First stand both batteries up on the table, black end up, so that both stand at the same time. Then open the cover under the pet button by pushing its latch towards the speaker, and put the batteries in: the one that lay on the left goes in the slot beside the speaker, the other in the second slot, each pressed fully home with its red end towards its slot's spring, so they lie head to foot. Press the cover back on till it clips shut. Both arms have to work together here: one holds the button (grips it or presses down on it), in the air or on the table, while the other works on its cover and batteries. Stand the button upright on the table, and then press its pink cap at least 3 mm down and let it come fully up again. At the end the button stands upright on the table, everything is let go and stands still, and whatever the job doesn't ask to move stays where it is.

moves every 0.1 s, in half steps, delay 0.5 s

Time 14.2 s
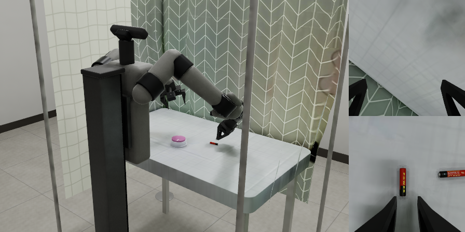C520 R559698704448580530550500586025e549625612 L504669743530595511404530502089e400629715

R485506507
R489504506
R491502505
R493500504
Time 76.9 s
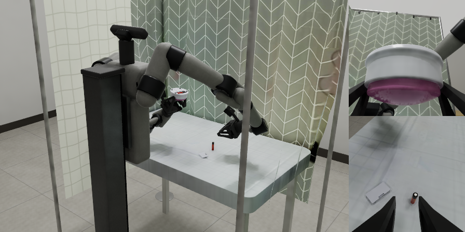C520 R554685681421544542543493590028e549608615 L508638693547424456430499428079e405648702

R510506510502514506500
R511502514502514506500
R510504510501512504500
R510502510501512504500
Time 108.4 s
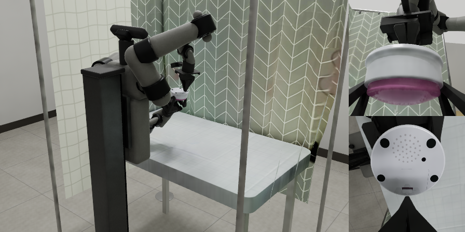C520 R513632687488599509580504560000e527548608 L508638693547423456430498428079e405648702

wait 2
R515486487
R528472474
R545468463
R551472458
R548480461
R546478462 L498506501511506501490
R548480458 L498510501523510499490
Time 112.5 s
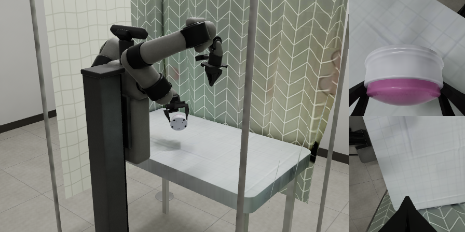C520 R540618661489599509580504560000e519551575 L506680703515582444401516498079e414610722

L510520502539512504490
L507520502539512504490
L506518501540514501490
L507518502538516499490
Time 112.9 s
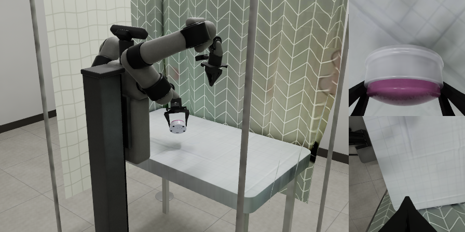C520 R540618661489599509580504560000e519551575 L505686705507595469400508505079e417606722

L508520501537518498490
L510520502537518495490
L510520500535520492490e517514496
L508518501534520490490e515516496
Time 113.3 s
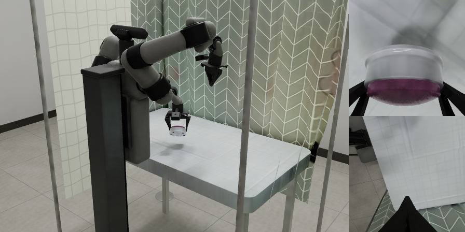C520 R540618661489599509580504560000e519551575 L505691706502600497401502514079e421606722

L507520499532522489490
L505524493530524489490
L507510496516514492490
L511502501515514487490
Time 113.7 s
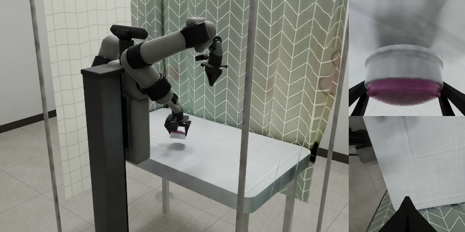C520 R540618661489599509580504560000e519551575 L506697707505597523404499528079e425607721

L510504502522522482490
L503514497514516489490
L506510501505504496490
L513502503
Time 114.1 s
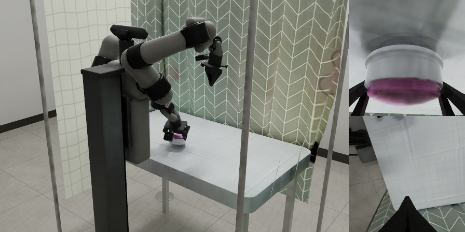C520 R540618661489599509580504560000e519551575 L506701707517590540409498541079e427609720

L509502498
L506504501
L507506499
L507506496
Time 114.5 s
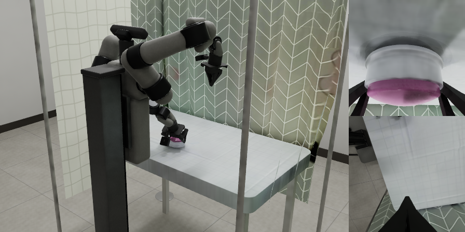C520 R540618661489599509580504560000e519551575 L506703707524586546413499549079e427609720

L503508495
L501508494
L501506494
L499506496
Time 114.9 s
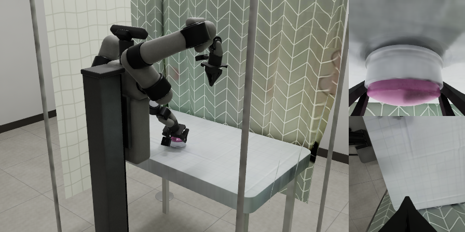C520 R540618661489599509580504560000e519551575 L507703708525585546413499549079e428610720

L499506496
L499504496
L497504497
L499504496
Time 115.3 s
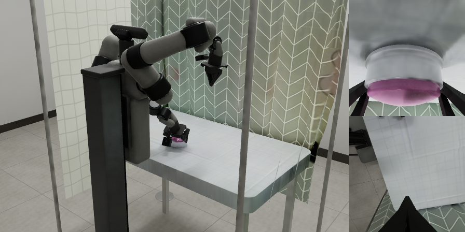C520 R540618661489599509580504560000e519551575 L507703708526585547413500549079e428610720

L499504496
L497504497
L497504497
L497504497
L497504497
L497504497
L497502497500500500514
L497502497500500500512
L497502497500500500510
L504494505
L505494506
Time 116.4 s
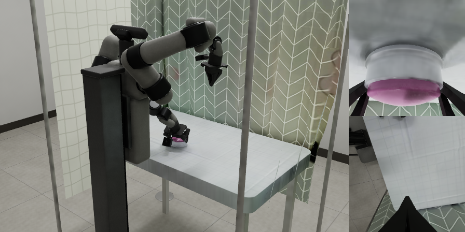C520 R540618661489599509580504560000e519551575 L508703708526584547413500549079e428611719

L505494506
L504496502
L504478502
L501462502
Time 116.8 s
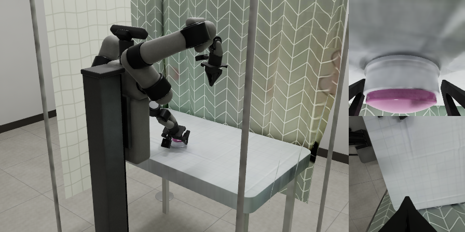C520 R540618661489599509580504560000e519551575 L507705707525585546413500549089e428611719

L501444502
L496440508
L495456507
L496474508
L495492504500500503460
L496500501500500503460
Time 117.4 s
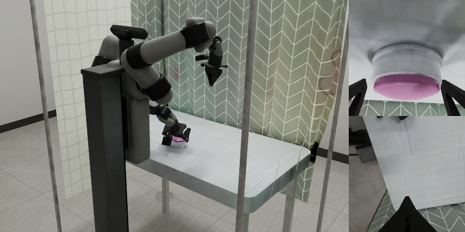C520 R540618661489599509580504560000e519551575 L508699707527585545413502548089e427608720

L497500503500502503460
L496500501500502503460
L496500501501500502461
L495500504501500502477
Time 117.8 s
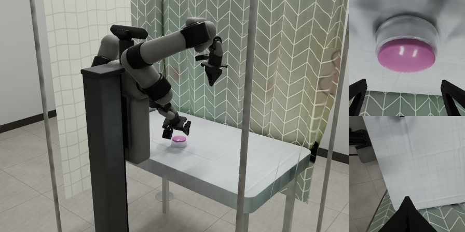C520 R540618661489599509580504560000e519551575 L508693707527585546412502548076e425604720

hold
hold
hold
hold
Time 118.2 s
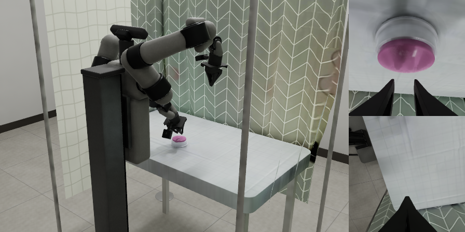C520 R540618661489599509580504560000e519551575 L508693707526585545413501548003e425603720

hold
hold
L501508494
L499516493
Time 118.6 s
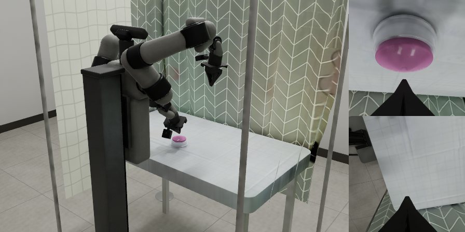C520 R540618661489599509580504560000e519551575 L507693708526585546413501548000e425604720

L499518493
L501518494
L501518494500498497500
L502518496
L499518496
L500516497
L500514497
L500512497
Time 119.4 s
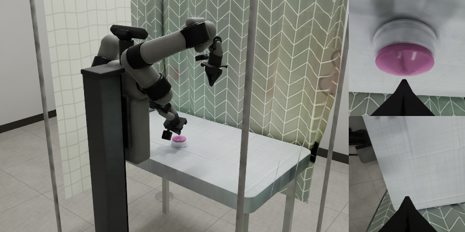C520 R540618661489599509580504560000e519551575 L508695707527584546413501549000e426605720

L499510496
L499508496
L499508496
L499508496
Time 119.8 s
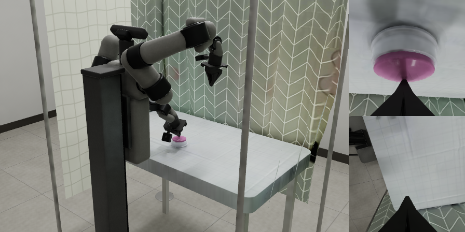C520 R540618661489599509580504560000e519551575 L508697708526584547413500549000e427606720

L499508496
L499506496
L499504496
L497504497
L497504497
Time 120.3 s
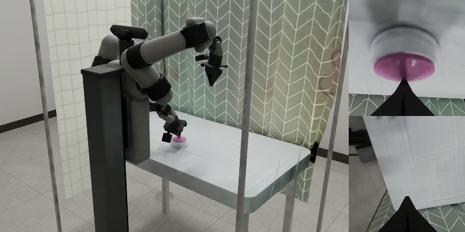C520 R540618661489599509580504560000e519551575 L508697708527584547413501548000e427607720

L497502497
L497504497
L497502497
L497502497
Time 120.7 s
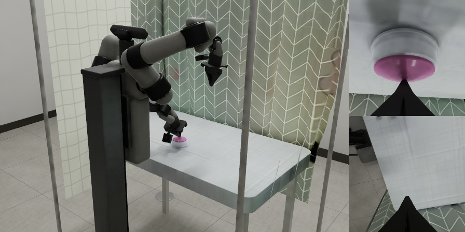C520 R540618661489599509580504560000e519551575 L508698707527584547413501548000e427607720

hold
L497502497
hold
L499502498
L497496497
L499490498
L497482500
L497472503
L499462506
L502456509
L500442503503500500540
L495434497503500500540
L494428492504500499540
L492430494504500499540
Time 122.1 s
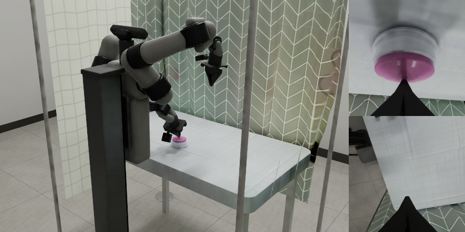C520 R540618661489599509580504560000e519551575 L507695705527585545413502549000e425604720

L493440495504500499540
L493450498504498499533
L495470504504498499516
L501482507504498499505
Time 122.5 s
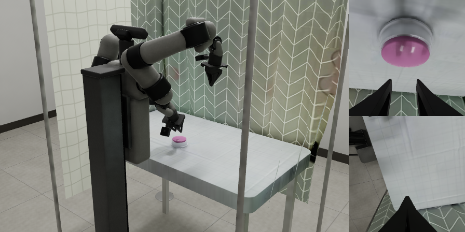C520 R540618661489599509580504560000e519551575 L506686702527586544413502549043e423600720

L502486512
L503486510
L505486512
L505488512
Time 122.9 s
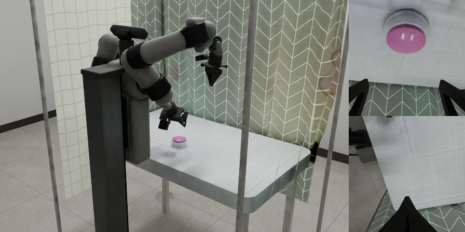C520 R540618661489599509580504560000e519551575 L504678699527586544413502550089e421595720

L504490507
L503494503
L503496503
L501496502
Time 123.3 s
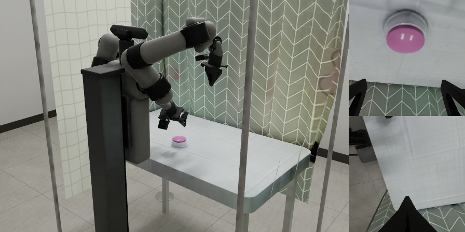C520 R540618661489599509580504560000e519551575 L504678700527585545413501549089e421594720

hold
hold
hold
hold
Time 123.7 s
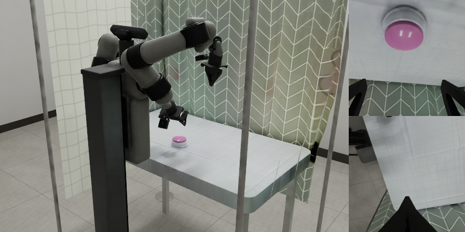C520 R540618661489599509580504560000e519551575 L504677701526585546413501549089e421594720

R500500500500500500540
R500500500500500500540
R500500500500500500540
R500500500500500500540
R500500500500500500540
R500500500500500500534
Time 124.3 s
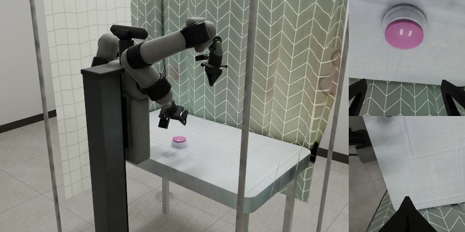C520 R540618661489599509580504560008e519551575 L504677701527585546413501549089e421594720

R500500500500500500517
R500500500500500500506
hold
hold
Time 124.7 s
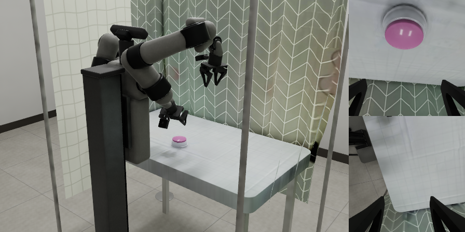C520 R540618661489599509580504560078e519551575 L504677701527585546413501549089e421594720

hold
hold
hold
hold
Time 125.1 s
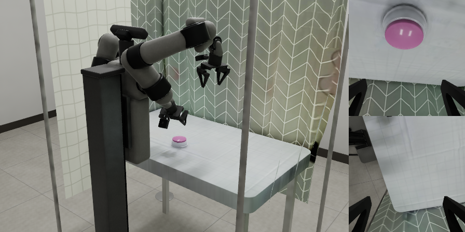C520 R540618661489599509580504560089e519551575 L504677701527585546413501549089e421594720

hold
hold
hold
hold
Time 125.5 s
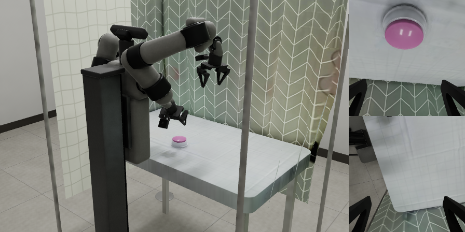C520 R540618661489599509580504560089e519551575 L504677701527585546413501549089e421594720

hold
hold
hold
hold
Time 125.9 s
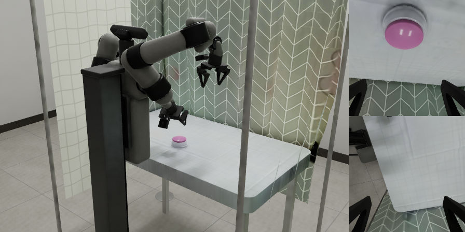C520 R540618661489599509580504560089e519551575 L504677701527585546413501549089e421594720

hold
hold
hold
hold
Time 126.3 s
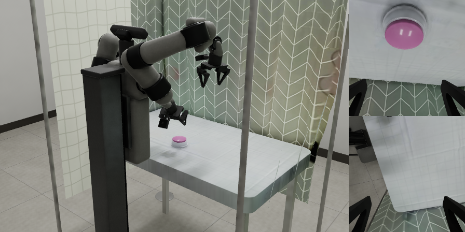C520 R540618661489599509580504560089e519551575 L504677701527585546413501549089e421594720

done
